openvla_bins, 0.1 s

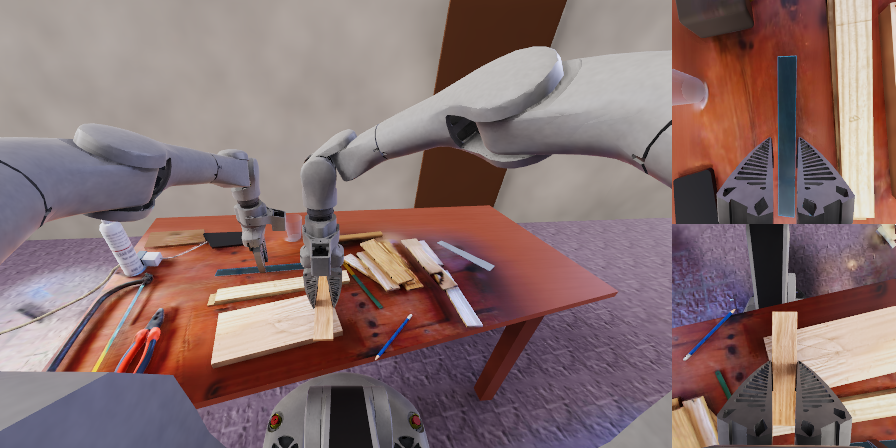R -32 200 636, 1 91 42, -100 2 -3, 42. L -245 136 835, -1 81 58, 12 58 -81, 43. Base. Camera 562, -1 -86 -51

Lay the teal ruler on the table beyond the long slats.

128 133 130 128 127 127 68 128 128 128 128 128 128 95 128 128 128
